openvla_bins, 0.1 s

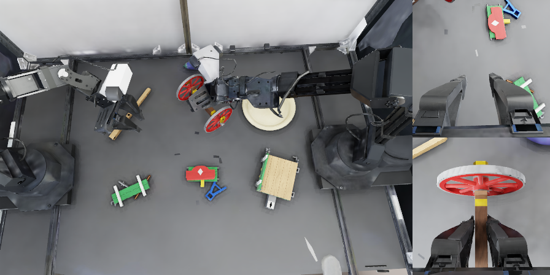R -20 -121 789, -45 -5 89, 78 -50 36, 14. L -176 -39 677, 61 44 66, -12 87 -48, 29. Camera 810, -1 -31 -95

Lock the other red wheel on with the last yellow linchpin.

129 125 131 128 137 139 0 128 128 128 128 128 128 121
